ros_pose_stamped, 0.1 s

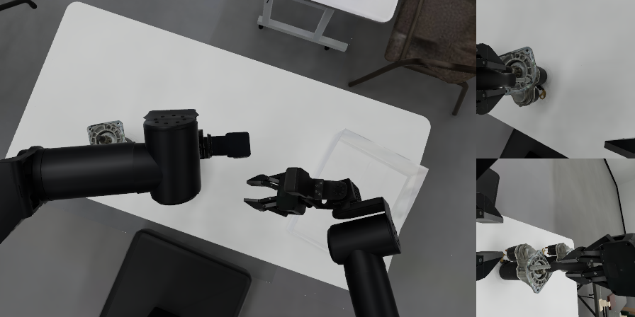R 452 -121 285, -26 82 -50, 96 21 -17, 35. L 475 45 299, 0 9 -100, -90 -43 -3, 23. Camera 430 -98 1156, 9 4 -99, 36 -93 0
right_pose: {position: {x: 0.4517, y: -0.1212, z: 0.2853}, orientation: {x: -0.577, y: -0.647, z: -0.253, w: 0.430}}
right_gripper: {position: 0.0346}
left_pose: {position: {x: 0.4754, y: 0.0454, z: 0.2995}, orientation: {x: -0.845, y: 0.533, z: 0.025, w: 0.036}}
left_gripper: {position: 0.0230}

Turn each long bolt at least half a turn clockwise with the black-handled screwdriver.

right_pose: {position: {x: 0.4516, y: -0.1210, z: 0.2851}, orientation: {x: -0.577, y: -0.647, z: -0.252, w: 0.430}}
right_gripper: {position: 0.0350}
left_pose: {position: {x: 0.4737, y: 0.0463, z: 0.2974}, orientation: {x: -0.800, y: 0.598, z: 0.021, w: 0.037}}
left_gripper: {position: 0.0000}
